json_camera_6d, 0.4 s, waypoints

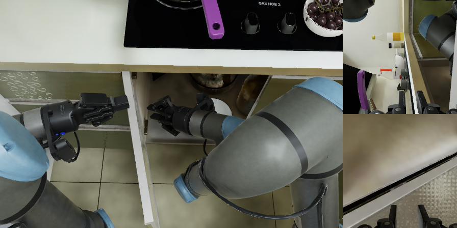R -57 -7 1007, -73 -18 66, 27 81 52, 30. L -113 -27 747, 96 -25 12, -1 41 91, 18. Camera 694, 0 -41 -91
{"right": {"position": [-0.057, -0.007, 1.007], "rotation": [0.628, -0.561, 0.540, 0.275, 0.809, 0.520], "gripper": 0.030}, "left": {"position": [-0.113, -0.027, 0.747], "rotation": [0.281, 0.876, -0.392, -0.008, 0.411, 0.912], "gripper": 0.018}}

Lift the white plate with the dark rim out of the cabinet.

{"right": {"position": [0.012, 0.006, 1.223], "rotation": [0.931, -0.134, 0.339, 0.063, 0.975, 0.212], "gripper": 0.030}, "left": {"position": [-0.113, -0.027, 0.747], "rotation": [0.280, 0.876, -0.392, -0.008, 0.411, 0.912], "gripper": 0.018}}
